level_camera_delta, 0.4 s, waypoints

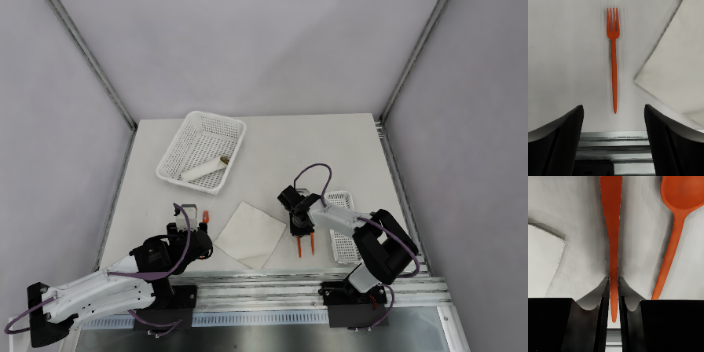R 110 963 325, -1 98 22, 100 0 3, 7. L -233 851 267, -1 70 71, 100 1 1, 60. Camera 983, -1 86 51, 100 2 0

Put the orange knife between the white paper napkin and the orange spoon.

R499502500501501498493 L500500500500500500500
